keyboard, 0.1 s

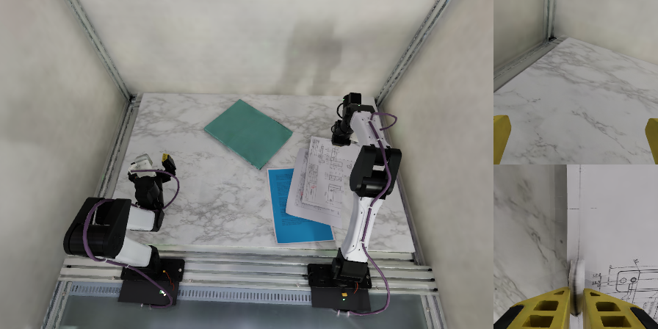R 363 877 583, 4 97 22, -23 23 -95, 8. L -346 807 449, -27 16 95, 94 -16 29, 93. Camera 920, 0 88 47, 100 1 0

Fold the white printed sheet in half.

R> a1 r9 s5 i2 x8
